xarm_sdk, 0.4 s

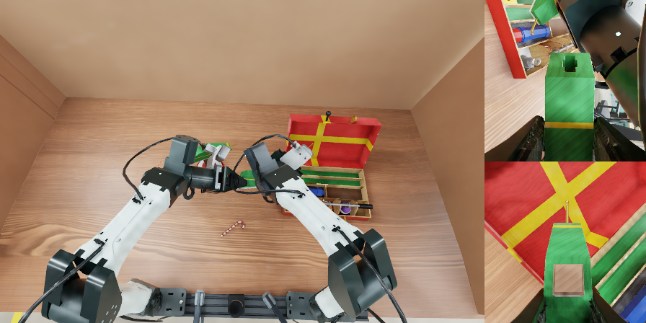R 406 -165 172, 64 -52 -57, -71 -68 -18, 27. L 305 -2 226, 6 -90 -42, -23 -43 88, 27. Camera 54 -19 862, 45 2 -89, 3 -100 -1
right.set_servo_cartesian([406.3, -165.3, 172.4, -162.8, -53.7, -60.2])
right.set_gripper_position(242)
left.set_servo_cartesian([304.7, -2.0, 225.6, 115.8, -13.5, -2.6])
left.set_gripper_position(241)

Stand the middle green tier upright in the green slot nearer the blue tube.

right.set_servo_cartesian([397.1, -284.8, 134.1, -150.0, -51.1, -104.4])
right.set_gripper_position(0)
left.set_servo_cartesian([297.7, -63.7, 192.4, 123.5, 24.4, 10.7])
left.set_gripper_position(0)
